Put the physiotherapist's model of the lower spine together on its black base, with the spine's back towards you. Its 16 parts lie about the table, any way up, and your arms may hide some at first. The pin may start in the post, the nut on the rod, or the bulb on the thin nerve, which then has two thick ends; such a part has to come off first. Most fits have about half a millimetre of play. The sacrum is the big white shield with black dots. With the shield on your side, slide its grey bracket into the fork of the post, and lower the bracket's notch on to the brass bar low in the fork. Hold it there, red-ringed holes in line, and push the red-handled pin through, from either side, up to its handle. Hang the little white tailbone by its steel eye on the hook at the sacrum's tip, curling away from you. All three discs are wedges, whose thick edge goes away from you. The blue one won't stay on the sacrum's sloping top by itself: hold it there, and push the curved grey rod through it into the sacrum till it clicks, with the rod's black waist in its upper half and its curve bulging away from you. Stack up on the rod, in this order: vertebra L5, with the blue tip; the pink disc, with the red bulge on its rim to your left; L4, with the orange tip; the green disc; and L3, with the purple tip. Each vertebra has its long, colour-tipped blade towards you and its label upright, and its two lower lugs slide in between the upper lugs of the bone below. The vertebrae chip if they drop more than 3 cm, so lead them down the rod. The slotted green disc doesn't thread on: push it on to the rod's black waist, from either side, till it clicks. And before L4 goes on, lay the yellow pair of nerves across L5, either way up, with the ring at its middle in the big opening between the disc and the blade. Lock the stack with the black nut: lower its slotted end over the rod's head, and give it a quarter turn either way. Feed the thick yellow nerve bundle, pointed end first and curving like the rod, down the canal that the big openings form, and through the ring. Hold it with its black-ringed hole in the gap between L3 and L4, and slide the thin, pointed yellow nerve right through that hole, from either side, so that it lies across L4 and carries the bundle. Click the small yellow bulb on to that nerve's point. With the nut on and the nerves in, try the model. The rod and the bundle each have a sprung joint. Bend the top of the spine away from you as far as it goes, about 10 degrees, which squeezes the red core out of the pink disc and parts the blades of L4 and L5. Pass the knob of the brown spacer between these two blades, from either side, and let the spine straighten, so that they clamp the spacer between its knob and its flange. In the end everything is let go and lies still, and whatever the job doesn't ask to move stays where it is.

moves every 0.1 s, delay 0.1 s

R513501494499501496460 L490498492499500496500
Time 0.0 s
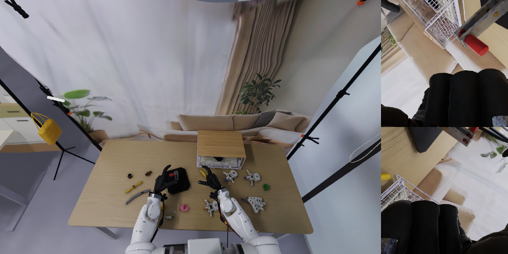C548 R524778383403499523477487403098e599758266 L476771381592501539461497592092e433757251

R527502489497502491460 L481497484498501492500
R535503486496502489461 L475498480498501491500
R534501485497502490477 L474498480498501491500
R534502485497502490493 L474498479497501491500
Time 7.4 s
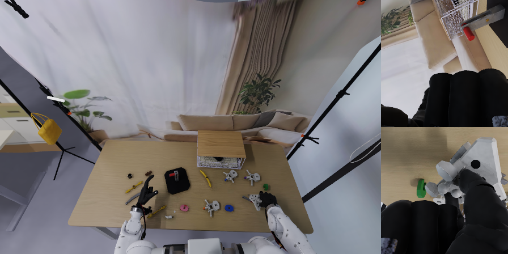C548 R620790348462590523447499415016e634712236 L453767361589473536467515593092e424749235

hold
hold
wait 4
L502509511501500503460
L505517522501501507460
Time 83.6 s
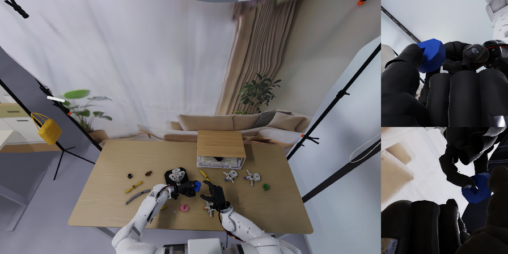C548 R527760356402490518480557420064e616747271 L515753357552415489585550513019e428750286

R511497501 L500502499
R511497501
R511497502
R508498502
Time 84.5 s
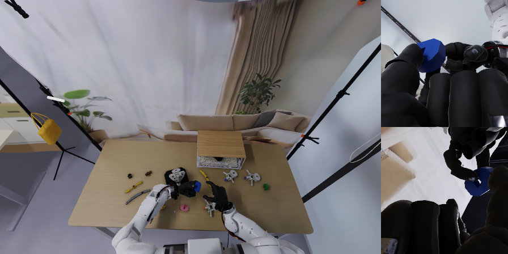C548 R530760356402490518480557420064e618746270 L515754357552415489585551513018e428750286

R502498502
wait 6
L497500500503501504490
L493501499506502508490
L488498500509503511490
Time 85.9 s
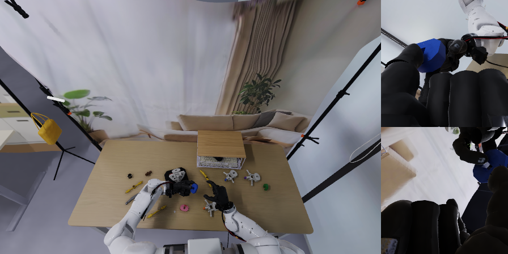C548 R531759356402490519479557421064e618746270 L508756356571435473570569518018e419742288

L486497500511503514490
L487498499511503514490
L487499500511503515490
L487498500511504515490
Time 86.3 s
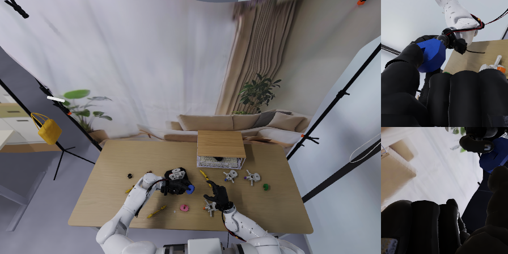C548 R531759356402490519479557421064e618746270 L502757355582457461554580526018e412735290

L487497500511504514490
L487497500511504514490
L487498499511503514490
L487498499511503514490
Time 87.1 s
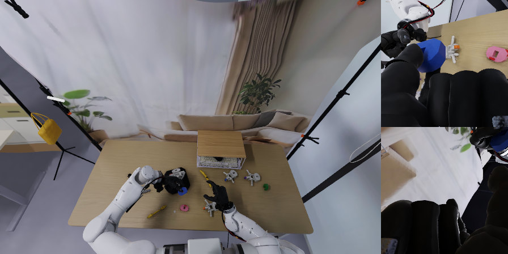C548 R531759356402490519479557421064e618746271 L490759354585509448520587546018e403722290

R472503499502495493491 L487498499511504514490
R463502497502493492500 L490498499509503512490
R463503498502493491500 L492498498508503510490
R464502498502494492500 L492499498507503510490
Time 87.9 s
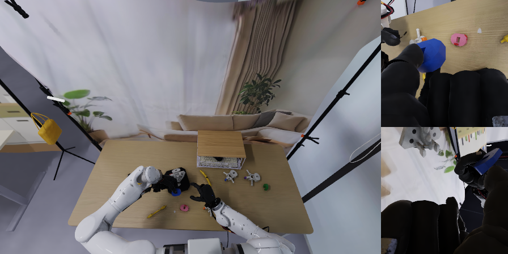C548 R506761355401511504504565424058e611750277 L482760353573544447498578562018e400715290

R485501498500497497500 L497499500503501504490
R488501498500498497500 L498498500503501503490
R489502498501498497500 L498498499503501503490
R489500498501498498500 L499498499502501502490
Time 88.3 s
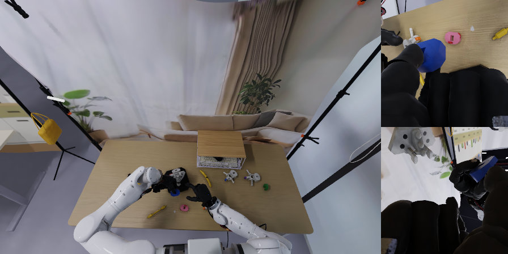C548 R501762355401516501509565425057e609751280 L480760353570550448494576565018e399714290

R491501498500498498500 L499499500502501502490
R492502498 L499499500
R491502498501498498500 L499498499502500502490
R491502498501498497500 L498498500502500502490
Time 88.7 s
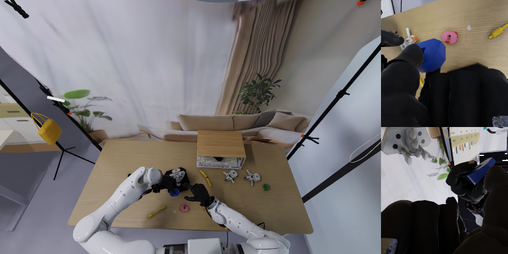C548 R498762354402518500512566425057e608752281 L480760353568553449492574566018e399713290

R494502498
R497501498
R498500498
R499500498
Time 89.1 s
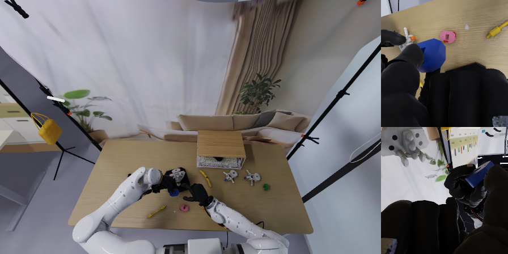C548 R497762354402519499514566426057e607752282 L479760353567554449492574567018e399713289

R499501498
R499501498
R499501498
R499501498
R499501498
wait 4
R488502500
R478504500
R483502500500500501500
R486502501
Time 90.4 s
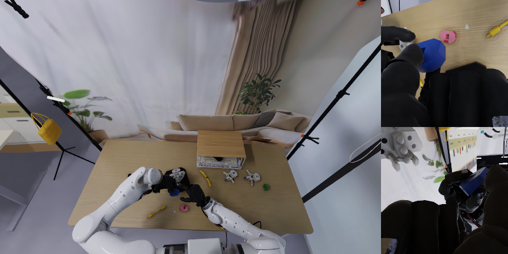C548 R491763353402519498514566426057e603754282 L479760353567554449492574567018e399713289

R485503502
R484503501
R491503501
R493502501
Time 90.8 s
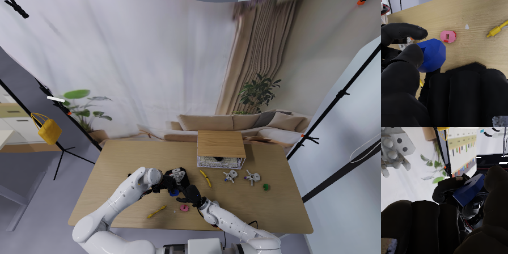C548 R486764353402519498514566426057e599756283 L479760353567554449492574567018e399713289

R492502502
R492502501
R494502501
R497499500500500501490
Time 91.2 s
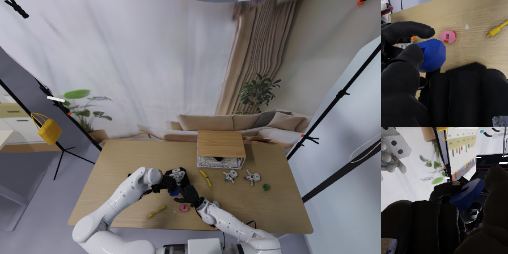C548 R483765353402519498514566426057e597756284 L479760353567554449492574567018e399713289

R499497499500500501490
R499496498500501500488
R499496497500501500492
R500498498500500500488
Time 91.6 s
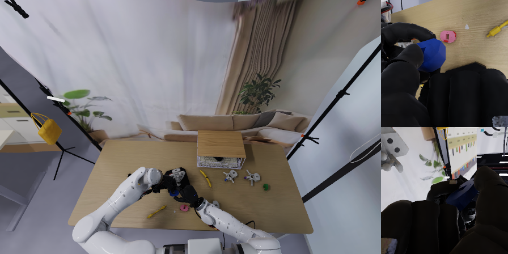C548 R482763352402518499513566426039e596757283 L480760353567554449492574567018e399713289

R500500499500500500490
R500500499500500500493
R500500499500500500493
R500500499500500500493
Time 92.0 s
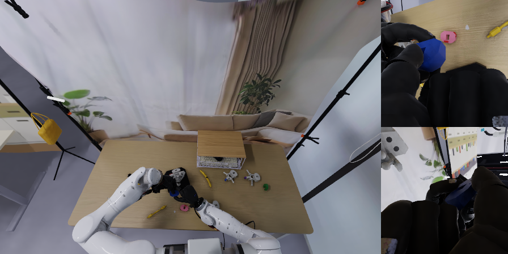C548 R482763352402518499513566426038e597757283 L480760353567554449492574567018e399713289

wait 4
L500500501500500501514
hold
L500500501500500500496
L501501499500500499490
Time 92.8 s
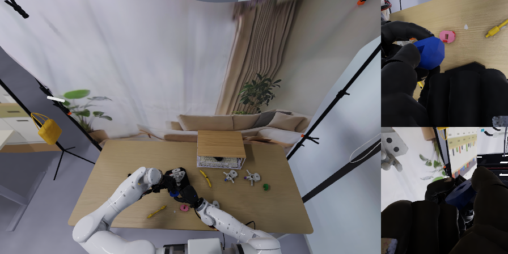C548 R482763352402518499513566426038e597757283 L479759353567554449492574567023e399713290

hold
hold
hold
hold
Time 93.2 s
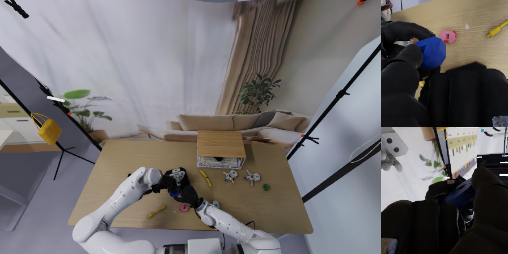C548 R482763352402518499513566426038e597757283 L480759353567554449492573568020e399713289

L498501499500500500507
L496501498500500500507
L495501498499500501510
L496501497499500500509
L492496502
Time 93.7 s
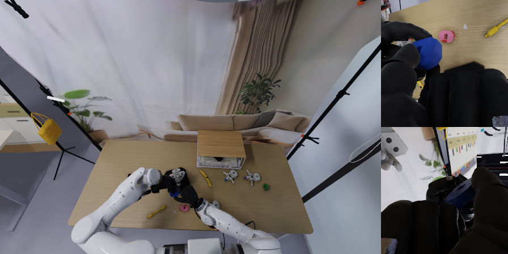C548 R482763352402518499513566426038e597757283 L478760353567554450492573568028e398712289

L488491507
L485486512
L484484514
L485485512
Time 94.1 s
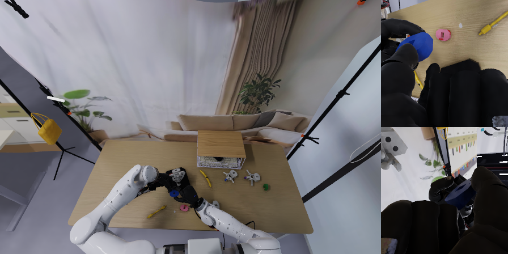C548 R482763352402518499513566426038e597757283 L472756357567554449492573567029e398711288

L487487510
L494492505
L499496502
L501499499
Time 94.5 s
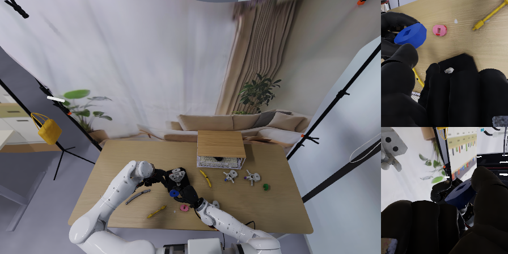C548 R482763352402518499513566426038e597757283 L468753360568554450491573568029e398709289

L501499498
L502499498
L502499498
L502499498
L502499498
L502499498
L501499499
hold
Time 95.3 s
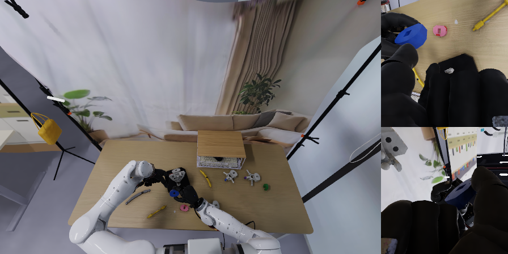C548 R482763352402518499513566426038e597757283 L469753359567554449492574567029e397709289

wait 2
R504504504496502499490 L490509501503500505500
R508508508492505498490 L480518503506499509500
R511508509491507498490 L475523503507499510500
R512508509490507498490 L474525502507499511500
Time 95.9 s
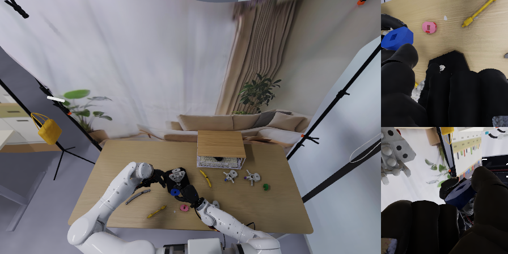C548 R484766355402521503510558419038e598757281 L462758361562564455484567572029e396709287

R511507508490506499490 L476523501507499510500
R510505510491506499490 L476523501507499510500
R510504512490506498490 L474525501507499511500
R510503512490505498490 L476524500506499510500
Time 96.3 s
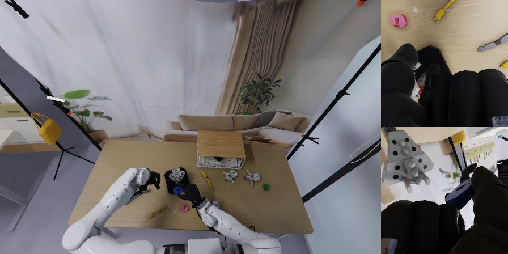C548 R488769360404525509504545411038e599757279 L451767363551578464472555579029e394708282

R509499513490505499490 L476524500506499510500
R508497516489505499490 L474524502507499511500
R507495516490504500490 L476524500506499510500
R505490519490503500490 L477524500506499509500
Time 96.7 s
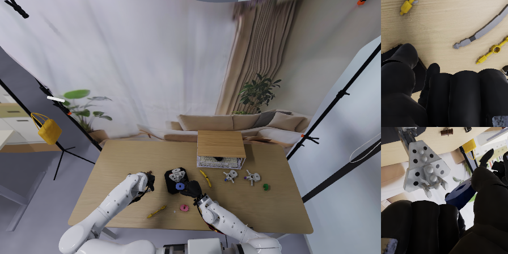C548 R491770366405529511498530405038e599757280 L440776364539588473463542583029e393707278

R504487522489502500490 L475525501507499510500
R503483523491502501490 L476524500506499510500
R502483523491501501490 L476525499506499510500
R500482524489500502490 L474526501507498511500
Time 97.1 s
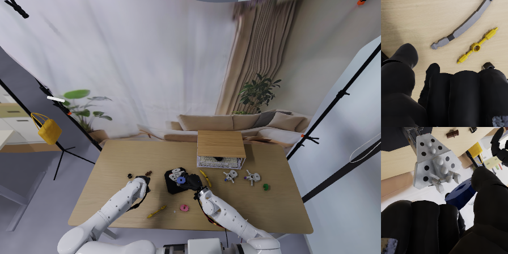C548 R492766374405531507496513401038e597756285 L430784366525595484457526587029e392708275

R501481524490500502490 L474526500506498510500
R499482524490499502490 L475525500506498510500
R498484524489498502490 L474526501506498510500
R498484523491498502490 L477525500505499509500
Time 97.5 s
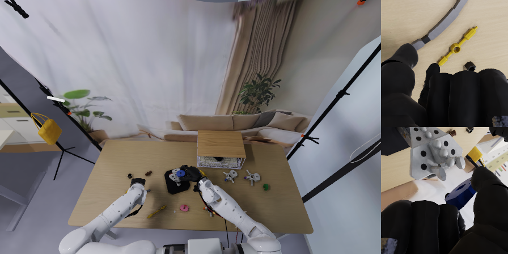C548 R491760383405530500499495400038e593754293 L419793368510599494452510587029e393710275

R496489524489496502490 L478523500505499509500
R493494525486494503490 L479522500505499508500
R491502526487492503490 L488515498502499505500
R490510523488491503490 L496507497
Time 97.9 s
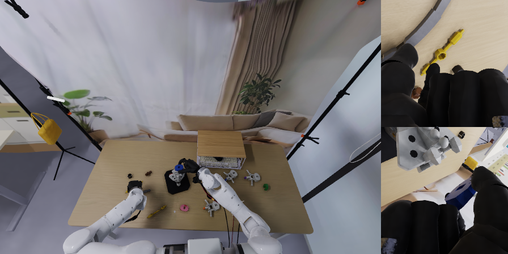C548 R487758391404525485509476403038e587751303 L411801368499600500450499587029e394713275

R495510515492495502490
R496510512495496501490
R494512508495494502490
R494513508495495502490
